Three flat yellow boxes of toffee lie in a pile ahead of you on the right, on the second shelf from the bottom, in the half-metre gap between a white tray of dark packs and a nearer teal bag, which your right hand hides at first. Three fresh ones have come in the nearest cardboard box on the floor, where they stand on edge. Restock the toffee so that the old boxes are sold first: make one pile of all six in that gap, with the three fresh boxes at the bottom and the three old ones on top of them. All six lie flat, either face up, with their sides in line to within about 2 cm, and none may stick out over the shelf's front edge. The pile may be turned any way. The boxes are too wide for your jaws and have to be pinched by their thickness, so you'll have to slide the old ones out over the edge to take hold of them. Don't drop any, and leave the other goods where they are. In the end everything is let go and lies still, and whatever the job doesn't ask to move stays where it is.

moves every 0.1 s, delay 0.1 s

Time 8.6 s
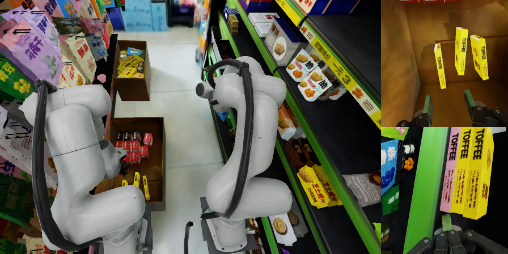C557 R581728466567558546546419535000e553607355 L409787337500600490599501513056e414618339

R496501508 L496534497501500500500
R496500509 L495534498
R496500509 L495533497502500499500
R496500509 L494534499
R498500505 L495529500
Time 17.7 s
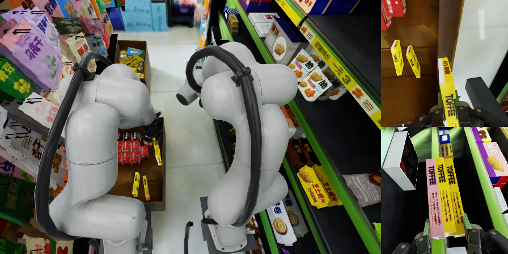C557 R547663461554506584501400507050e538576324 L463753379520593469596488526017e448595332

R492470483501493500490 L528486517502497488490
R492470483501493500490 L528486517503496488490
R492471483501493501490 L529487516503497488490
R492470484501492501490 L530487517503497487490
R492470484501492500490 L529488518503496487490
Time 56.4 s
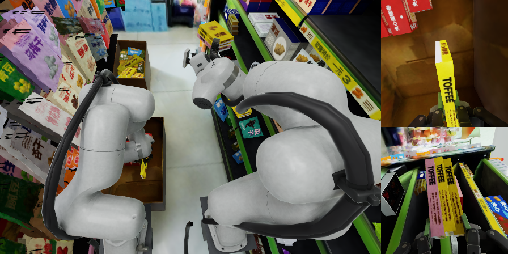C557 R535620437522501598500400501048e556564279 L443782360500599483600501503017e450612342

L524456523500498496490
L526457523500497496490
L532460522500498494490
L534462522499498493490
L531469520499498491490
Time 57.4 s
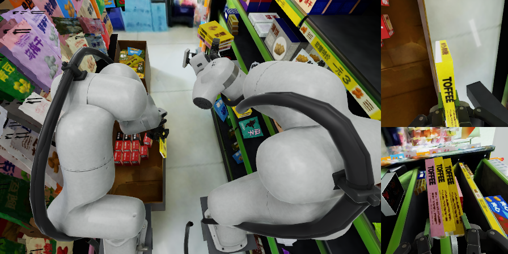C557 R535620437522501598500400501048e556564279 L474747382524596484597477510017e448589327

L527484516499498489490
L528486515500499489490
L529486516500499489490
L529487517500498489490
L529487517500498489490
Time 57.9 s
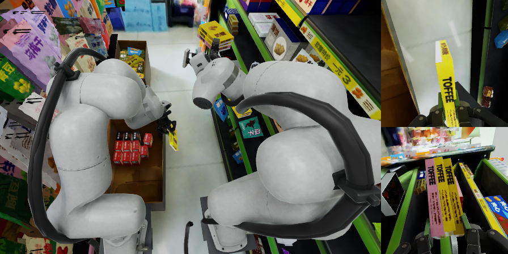C557 R535620437522501598500400501048e556564279 L488739390542589484591459513017e445590328

L530487517501499488490
L530487516501499488490
L529488516501498488490
L529488517502498488490
L530488517502498487490
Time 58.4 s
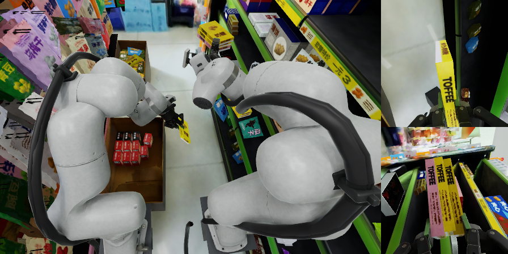C557 R535620437522501598500400501048e556564279 L504732398560579487580442514017e441594331

L529488517502498487490
L529488517502498487490
L530488517502498488490
L530488517503498488490
L530488517503497488490
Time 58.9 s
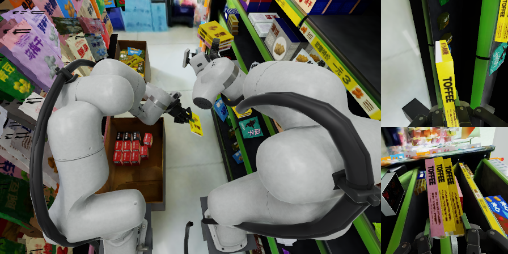C557 R535620437522501598500400501048e556564279 L518727405575566492566427515017e438599335

L530488517503497487490
L530489517503497487490
L530489518504497487490
L529489517504497488490
L529488517504497488490e501519509
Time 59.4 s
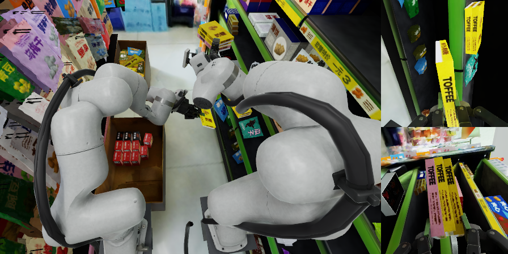C557 R535620437522501598500400501048e556564279 L535720414589546500546412513017e436609341

L530489518504497488490
L531489517504496488490
L530491518504496488490
L529490518505496488490
L530490518505496488490
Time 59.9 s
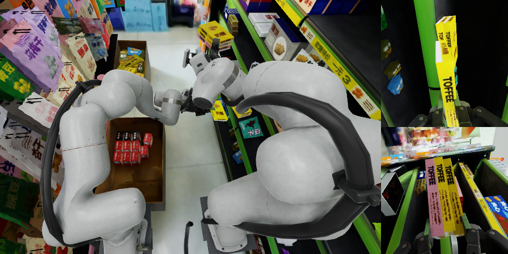C557 R535620437522501598500400501048e556564279 L550715422596526508526404508017e437621345

L531491517504495489490
L532492517504495489490
L531493517505495490490
L529495516504496491490
L525497513503497492490
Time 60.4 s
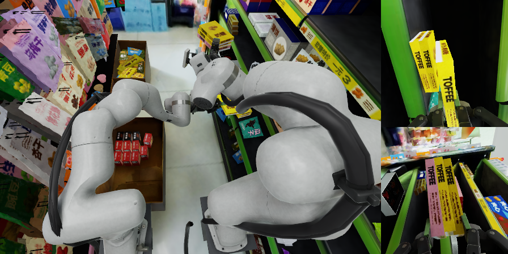C557 R535620437522501598500400501048e556564279 L566711429598507516507400503017e442634348

L520498511502497494490
L515500508501498496490
L512501506
L510501505501499499490
L509502504
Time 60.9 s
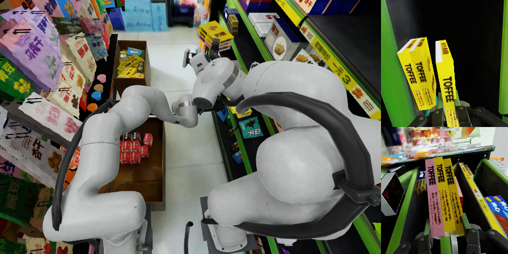C557 R535620437522501598500400501048e556564279 L575711432598501519501400501017e447642349

L505502503
L505502503
L505503503
L506504502
L505504502500501501490
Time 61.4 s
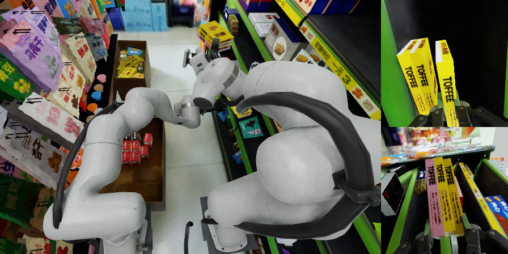C557 R535620437522501598500400501048e556564279 L577713433598501520501400500017e450644349

L502502502e507499499
hold
hold
hold
hold
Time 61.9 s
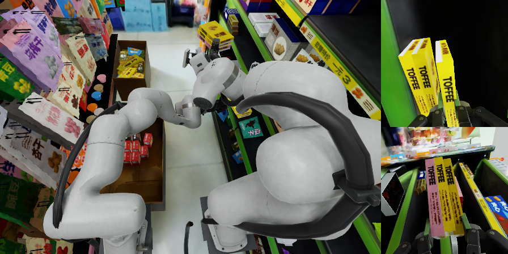C557 R535620437522501598500400501048e556564279 L578714433598502519502400500017e453645349

L503502501
L507506502500499499490
L507509502
L504509502
L500504502500500499519
L500500501500500499519
L501501500500500500519
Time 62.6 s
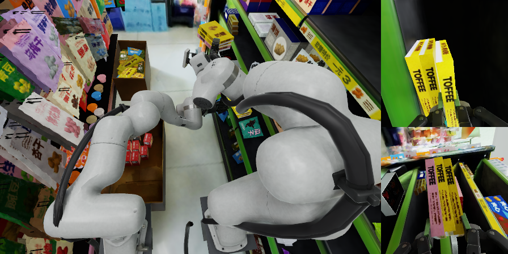C557 R535620437522501598500400501048e556564279 L580717434598500520500400501026e454648349

L501501500500500500510
L490501497500495500500
L479501494500489500500
L476493492500487500500e467478503
L481485492501490500500e473477501
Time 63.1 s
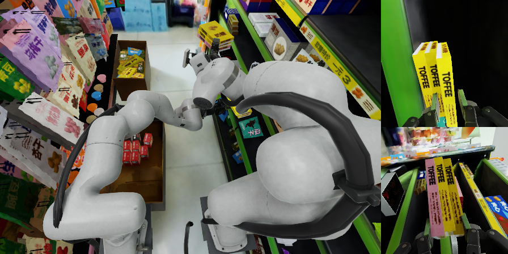C557 R535620437522501598500400501048e556564279 L575717433596500529500400501036e450647349

L499486499500494501500
L511491502500497501500
L515497505
L513500506
L510502505
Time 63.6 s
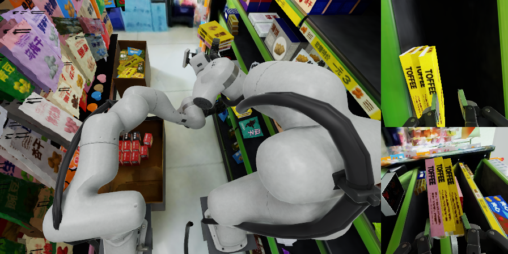C557 R535620437522501598500400501048e556564279 L577711433593500536500400500036e447642349

L507501504
L506501503
L507501502
L507502503
L508502503
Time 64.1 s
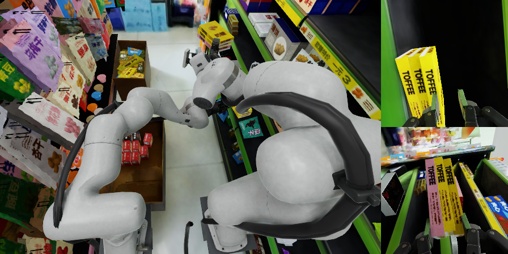C557 R535620437522501598500400501048e556564279 L580711435593500536500400500036e450643349

L505502502
L503501501
hold
hold
hold
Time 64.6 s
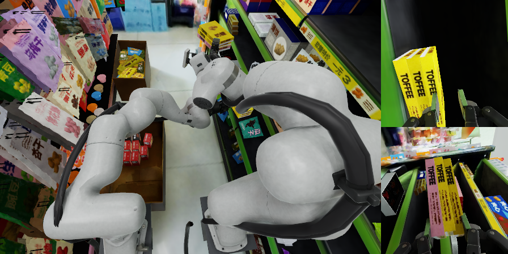C557 R535620437522501598500400501048e556564279 L581711436593500537500400500036e452644349

hold
R506512497 L488499495
R511524494500502501490 L476496491
R515533491501504501490 L464493489
R512531492501504500490 L463492490500501500500
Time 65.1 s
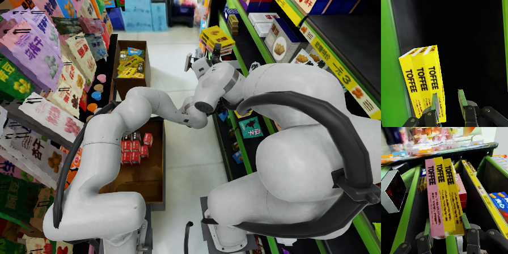C557 R538627436523502597501400501048e556564280 L576711434593501536501400501036e447642349

R511531493501503500490 L466495491
R512531493501503500490 L467496493499502501500
R513531492501504500490 L465497494
R513531492501504500490 L464497495499502501500
R512530492501503500490 L465497494
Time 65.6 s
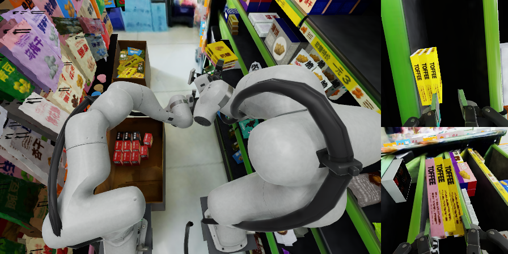C557 R545644431531501595501400501048e553564287 L555709431594503535502400502036e432632347

R512531492500503500490 L466497495500502501500
R513531492500503500490 L466497495500502502500e485479492
R514530492501503500490 L465497495499502502500e487479492
R514531492501503500490 L466496496
R513531492500502500490 L466497495499502501500
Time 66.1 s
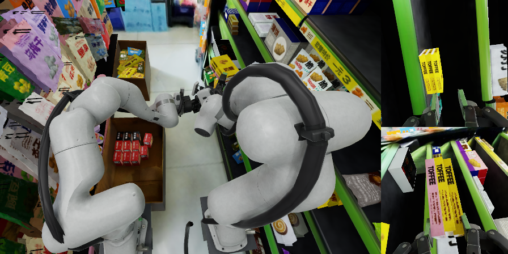C557 R552661427536501593501400501048e550565297 L538708430594506533505400503036e423624344

R514529493500502500490 L465499496499502502500
R515529492501503500490 L465497496
R516530492 L466496496499501502500
R515531492500502500490 L466498495
R517529493500503500490 L465498496499501502500
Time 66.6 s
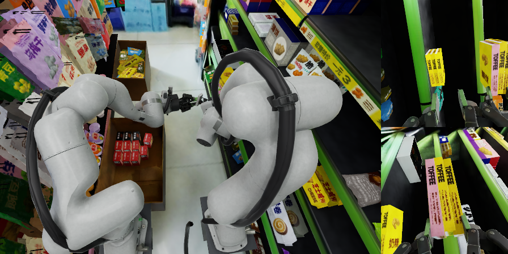C557 R560677422540501591501400501048e545568309 L519707430595509531509400504036e415617339

R518527494 L465498495499501502500
R521527495501503500490 L466498495499501503500
R523526496 L466497496
R526523497500502499490 L466497496499500502500
R526522497500502499490 L465498495499500502500e495486490
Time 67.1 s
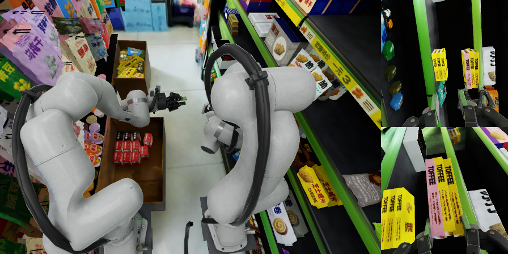C557 R570689419545502589501400501048e543574322 L503707429594513530512401505036e410612334

R527521499501503499490 L465497495499500503500
R525522501 L466497496499500503500
R519520502 L469498496
R513515503 L473498496500500502500
R507510503500501500490 L479499496
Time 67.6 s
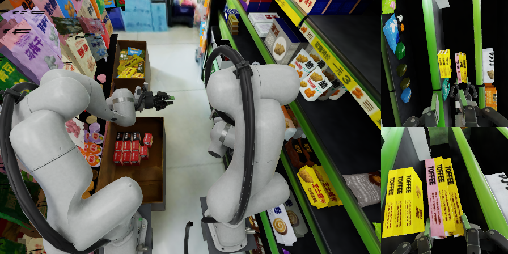C557 R582700419548501588500400501048e542582334 L484706428593518531517402506036e407606330

R504506502 L490498498
R502506502 L492499497
R500505503 L490500498499500501500
R500507503 L487499498
R500506503 L490498498
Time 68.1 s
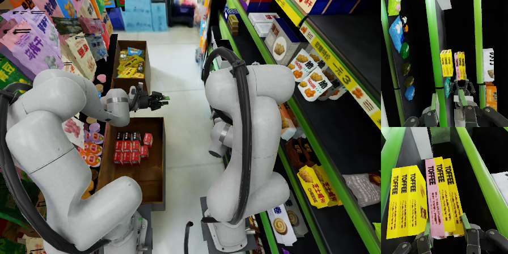C557 R583703420548501588500400501048e542585337 L479706427593520531519402507036e406605328

R500503502e493504503 L495499498
Re493503501 L495500498
L494499499500500501500
L492499499
R502501499 L493498498
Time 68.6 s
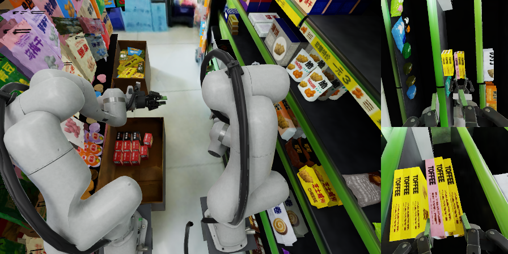C557 R582704421548501588500400501048e540586338 L476705427593521531520402507036e405604327

L496499498
L498500498
hold
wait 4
R502504503
R503509507500499500490
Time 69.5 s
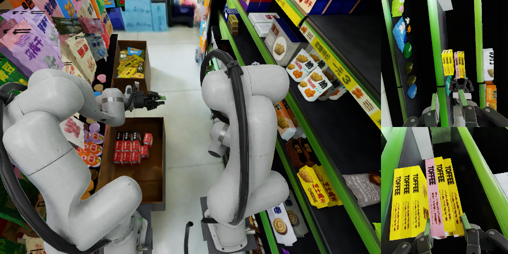C557 R583704421548501587500400501048e540587338 L475705427593521531520402507036e405604327

R503511507
R502511504
R501505501500500500530
R500502501500500500530
R500500501500500500530
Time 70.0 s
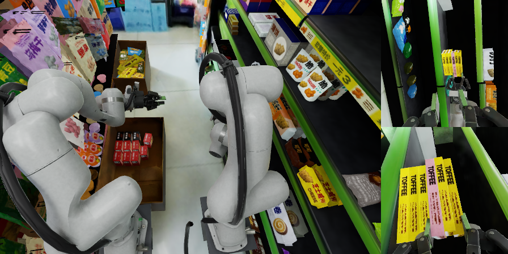C557 R584708423547500588499400501054e539590342 L475705427593521531520402507036e405604327

R500501499500500501524
R500501499500500501515
R500501499499500500507
R489501497
R479501495
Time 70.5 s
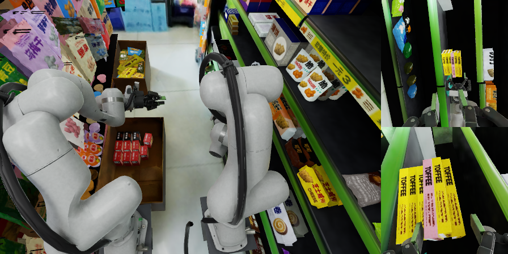C557 R583708423547501588500400501078e539590342 L475705427593521531520402507036e405604327

R474500498
R476499504
R483501516500501500460
R487502523500501500460
R502503519500501500460
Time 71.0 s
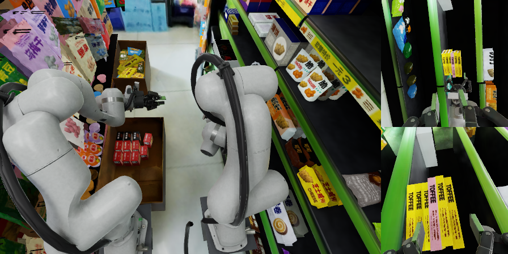C557 R572708426547501588500400501071e536590341 L475705427593521531520402507036e405604327

R515503509500500500465
R523502502500500500474
R522501504500500501483
R517501504500500501492
R515501504
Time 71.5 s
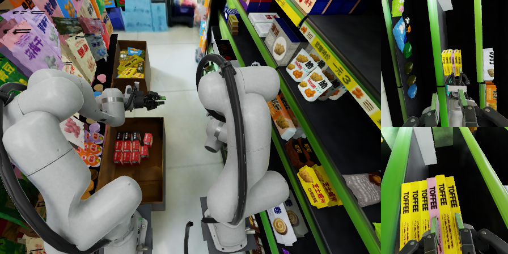C557 R580709430548500588500400500031e538592343 L475705427593521531520402507036e405604327

R501506501497504503469
R487511498495509505469e491497495
R483512501493513507471e491495494
R491512502492514508480
R501514504492515509489
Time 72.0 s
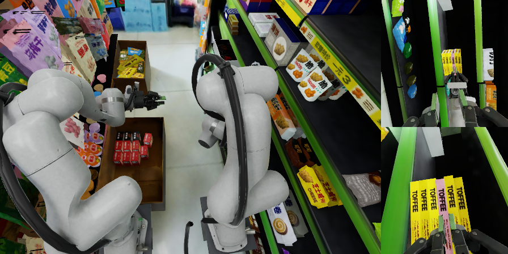C557 R578714430560513579510401508002e537591342 L475705427593521531520402507036e405604327

R499513505492515509500
R495514504492514508500
R495515504492514508500
R498515504492515508500
R497516504492515509500
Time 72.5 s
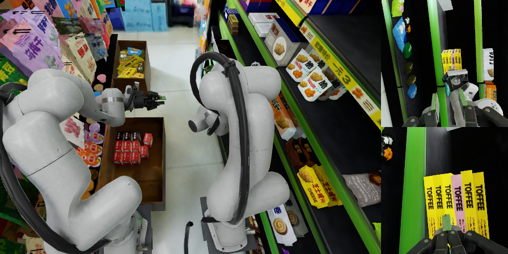C557 R577720432575533558529406516000e539592343 L475705427593521531520402507036e405604327

R496515504492514509500
R496515504492514509500
R503514507493514508500
R509513510493512507500
R513509508495507504500
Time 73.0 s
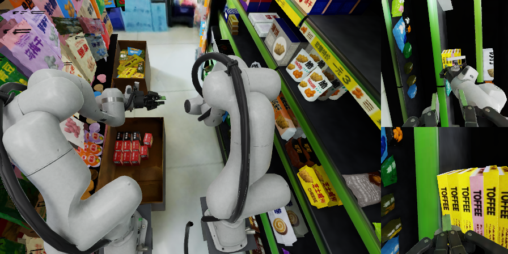C557 R578727435580550533546413519000e542595347 L475705427593521531520402507036e405604327

R511505507498503502500
R508502505
R507502505
R509501505
R505501503
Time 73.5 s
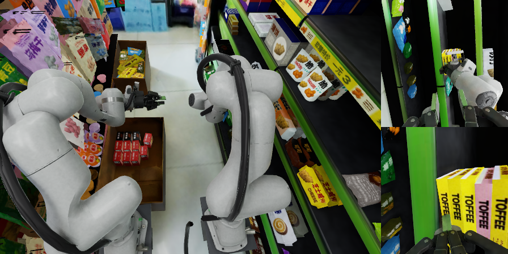C557 R583728437580552530548414519000e545598349 L475705427593521531520402507036e405604327

R504501503
R505501504
R507501506
R507501505
R503501503
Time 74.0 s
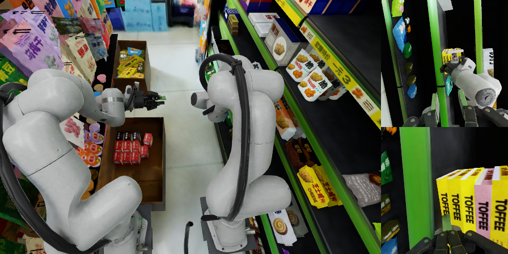C557 R586728439580552530548414519000e546598349 L475705427593521531520402507036e405604327

hold
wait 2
R488493497
R477485492
R469479487500500500540
R471478486500501500540
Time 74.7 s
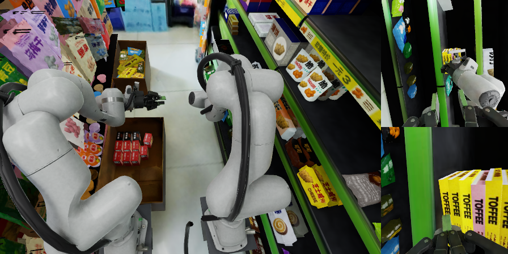C557 R580724438580552531548415519001e544596347 L475705427593521531520402507036e405604327

R473482488499501500540
R473481489499501500540
R471480488500500500540
R472480488500500500540
R473481488500501500540
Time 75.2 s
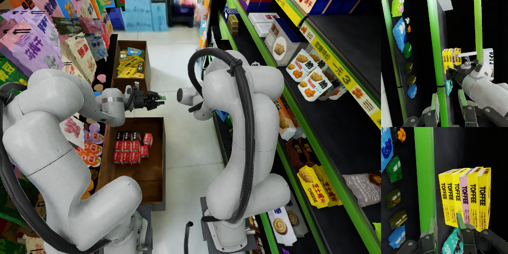C557 R563714433579552531549415519044e540588340 L475705427593521531520402507036e405604327

R473481489499501500540
R484488492499500500535
R496495495500500500527
R504501498500501500518
R501501500500500500510
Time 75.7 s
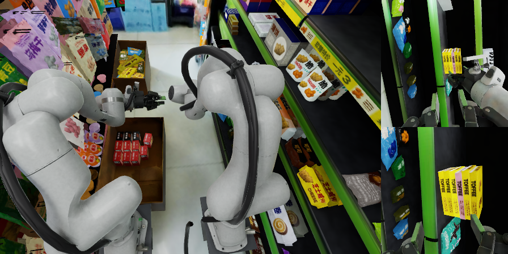C557 R557709430580552530549415519082e538585336 L475705427593521531520402507036e405604327

hold
hold
hold
hold
hold
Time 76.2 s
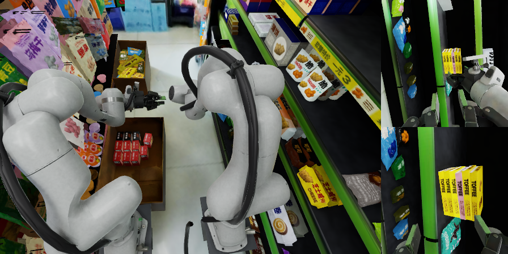C557 R557709430580552530548415519088e538585337 L475705427593521531520402507036e405604327

hold
hold
hold
hold
hold
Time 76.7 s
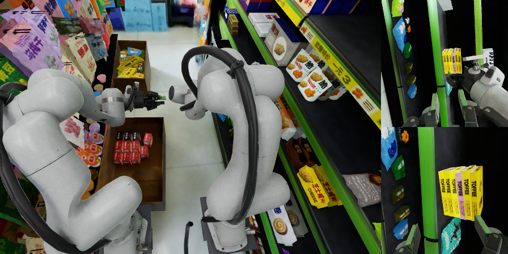C557 R557709430580552530548415519088e538585337 L475705427593521531520402507036e405604327

hold
hold
hold
hold
hold
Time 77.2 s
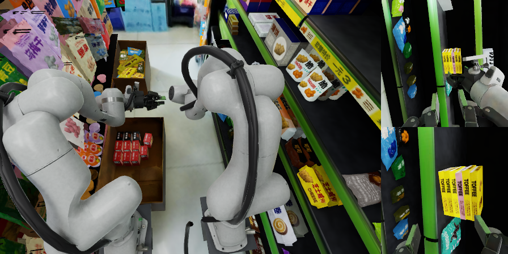C557 R557709430580552530548415519088e538585337 L475705427593521531520402507036e405604327

done
